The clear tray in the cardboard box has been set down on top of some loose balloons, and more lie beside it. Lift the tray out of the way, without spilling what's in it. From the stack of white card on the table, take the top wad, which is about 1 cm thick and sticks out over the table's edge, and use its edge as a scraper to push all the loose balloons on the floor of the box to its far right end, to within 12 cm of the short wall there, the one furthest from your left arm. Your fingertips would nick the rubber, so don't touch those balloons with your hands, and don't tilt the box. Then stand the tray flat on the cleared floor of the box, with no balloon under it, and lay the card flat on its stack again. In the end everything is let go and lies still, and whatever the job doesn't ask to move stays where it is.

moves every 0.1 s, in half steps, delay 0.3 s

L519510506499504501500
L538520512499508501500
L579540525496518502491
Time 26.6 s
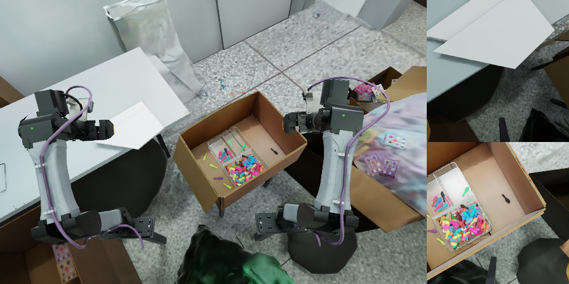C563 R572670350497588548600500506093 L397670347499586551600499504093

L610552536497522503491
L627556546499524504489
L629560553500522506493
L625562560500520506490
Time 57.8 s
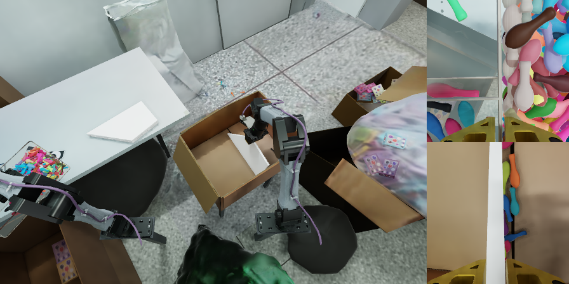C563 R542756378484598494585517551009 L323703306476596513551501586002

R542498507497490492492
R537498506495492493492
R537498509497494495492
R530498502496496496492
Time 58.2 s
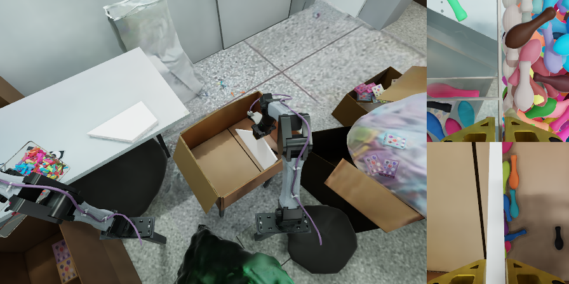C563 R551756384487599496585513551009 L323703306476596513551501586002

R527498500496496496492
R520498499494494498492
R518498500494494498492
R520498499494496498492
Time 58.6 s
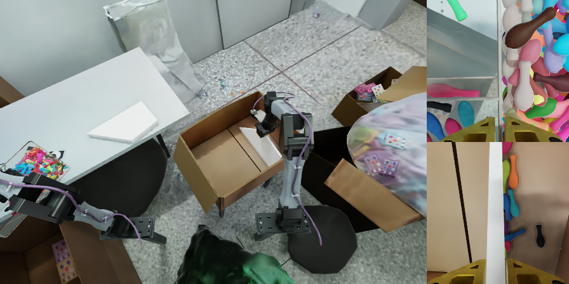C563 R557756387491600497584509553009 L323703306476596513551501586002

R518498497494496498492
R514500494493496499492
R514498494493496499492
R514498494493498499492
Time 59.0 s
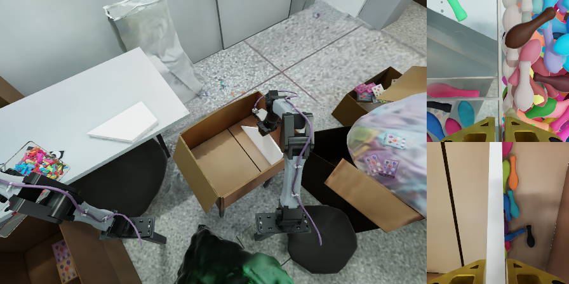C563 R559756389493600498584507554009 L323703306476596513551501586002

R512498492493498499492
R508498488492498501492
R503498487492498501492
R502498486493496502492
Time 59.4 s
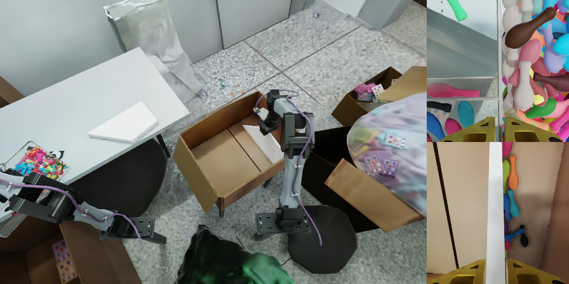C563 R561756390494600499584505554009 L323703306476596513551501586002

R500498484493498502492
R500498484493498502492
R500498484493498502492
R499500486493498502492
R499500486493498502492
R498500487493500502492
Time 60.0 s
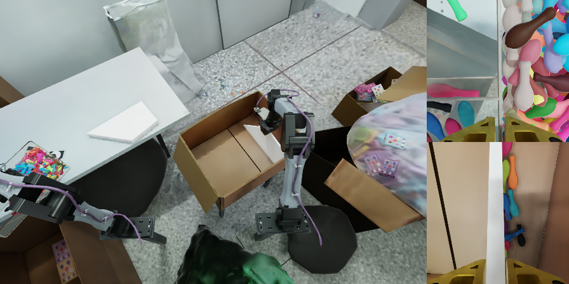C563 R562756391495600499584505554009 L323703306476596513551501586002

R495502490
R495502493
R497504495
R497504495
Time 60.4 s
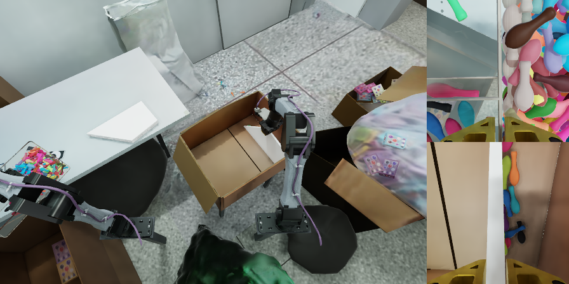C563 R562755390495600498583506555009 L323703306476596513551501586002

R498504496
R498504496
R498504496
R498504496
R498504496
R498504496
R498504496
R498504496
R491496492499500499492
R484490491501500496492
R468472482504500493492
R456454474508500488492
R435430461512500484492
R424408459517498481492
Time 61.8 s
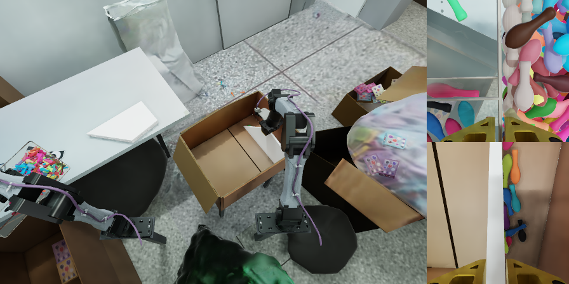C563 R562755389495600497583506555009 L323703306476596513551501586002

R423386466529500480492
R428370479539506481492
R435362483544508480492
R437364481546510482492
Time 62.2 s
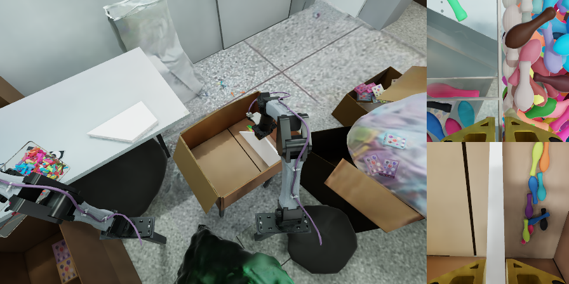C563 R552751381501600493582503557009 L323703306476596513551501586002

R436368473546512482492
R437370466547514483492
R438368461550514486492
R439364460554516487492
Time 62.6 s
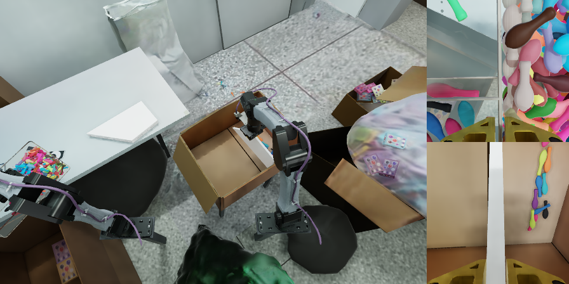C563 R540736374511599506581488558009 L323703306476596513551501586002

R442360457557518489492
R442358454562518491492
R448360462561518495492
R453358472562518499492
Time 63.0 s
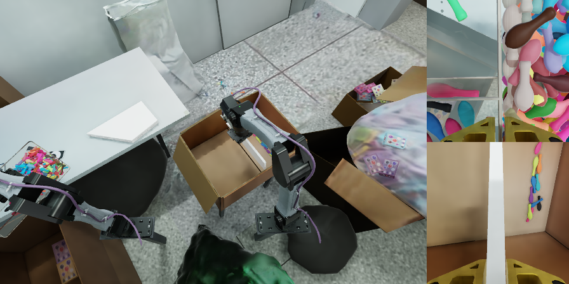C563 R527721365520596520579472555009 L323703306476596513551501586002

R470376489555518504492
R484394497549518506492
R496416507539514508492
R502428513535512509492
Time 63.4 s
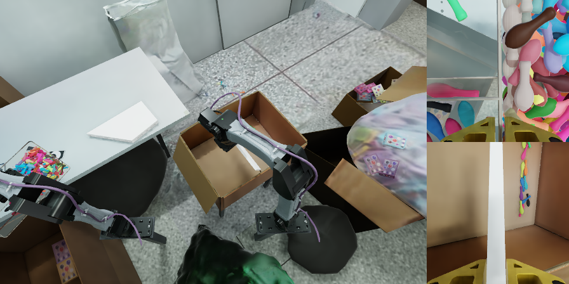C563 R517711356527590533576459550009 L323703306476596513551501586002

R500438516530508511492
R495442517529504512492
R493442517528502514492
R491442519529502515492
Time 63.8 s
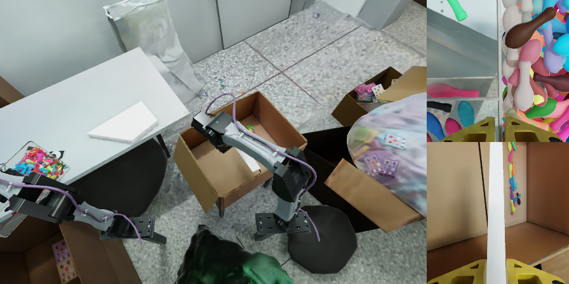C563 R516705353532586539577452542009 L323703306476596513551501586002

R490446518526502515492
R491456516522502514492
R490476515515502510492
R491496510506500505492
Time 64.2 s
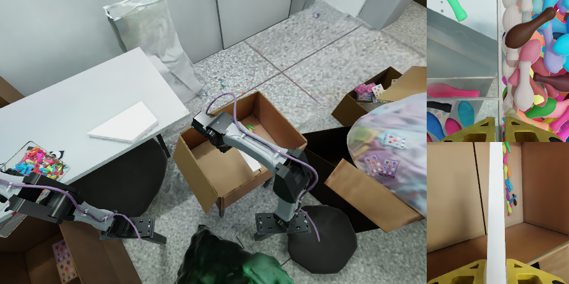C563 R516703353533585542577450540009 L323703306476596513551501586002

R492506506
R495506503
R496508502
R499508499
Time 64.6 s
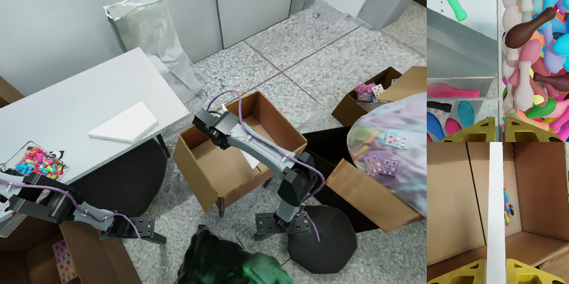C563 R516697355529582549580451534009 L323703306476596513551501586002

R499508499
R500508500
R500508500
R499508499
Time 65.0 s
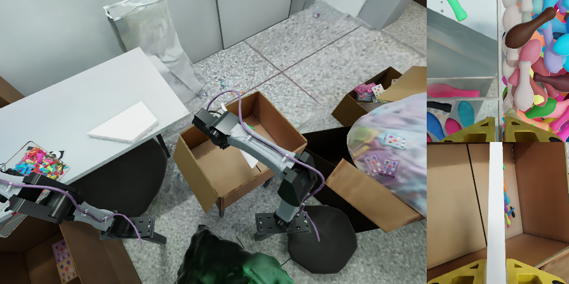C563 R515697355528582550581452534009 L323703306476596513551501586002

R499506499
R500506500
R500506500
R499506499
R499506499
R501504499
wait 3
R484500500503494497492
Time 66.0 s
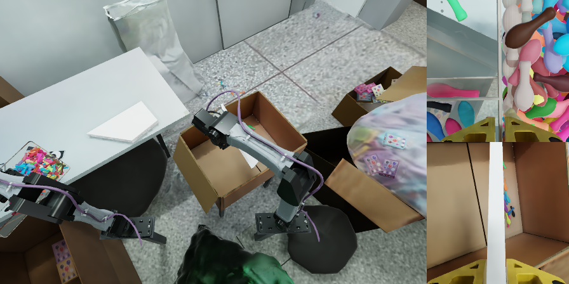C563 R515697355528582549580451534009 L323703306476596513551501586002

R467500501507488493492
R426498502516474485492
R393494506526464480492
R373488513534456477492
R371484519537454477492
R372478523539454474492
R372474523541454475492
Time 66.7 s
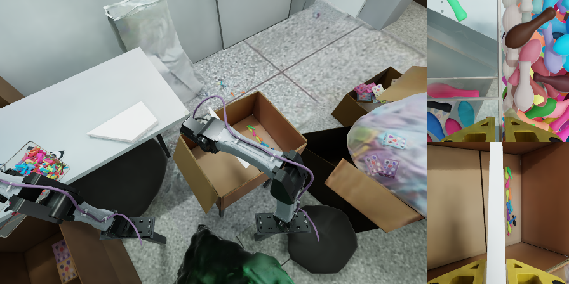C563 R503699353526579556571445544009 L323703306476596513551501586002

R370472523542454473492
R367472521542454473492
R364472521542454473492
R362472520544452475492
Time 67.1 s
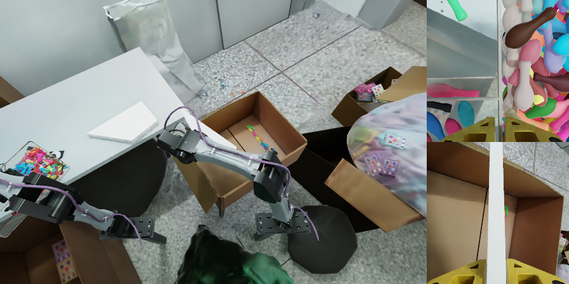C563 R482701354517568571551432553009 L323703306476596513551501586002

R361470518544452475492
R358466518544452478492
R354462517543452479492
R351462515543452482492
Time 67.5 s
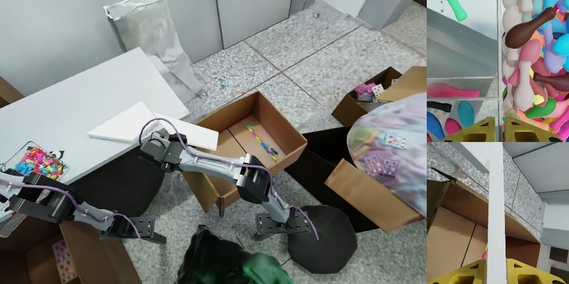C563 R462702355505555583525419553009 L323703306476596513551501586002

R354466514542452483492
R356470514540454488492
R365484519538454493492
R371496522534452501492
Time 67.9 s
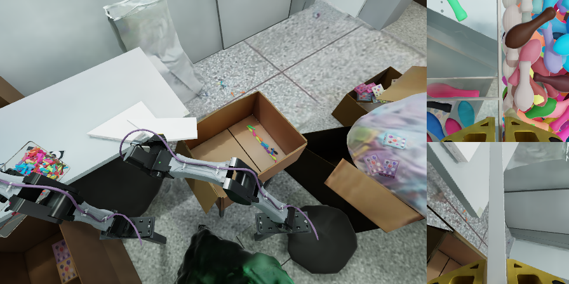C563 R442702357488543589499410543009 L323703306476596513551501586002

R383516530530452508492
R390526536528452517492
R402536547524454527492
R417542563523456534492
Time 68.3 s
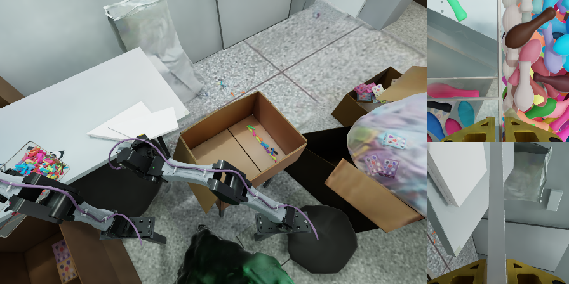C563 R426706359474534590482406530009 L323703306476596513551501586002

R430542567521460537492
R434536562521462540492
R443518540519468539492
R453516520516472530492
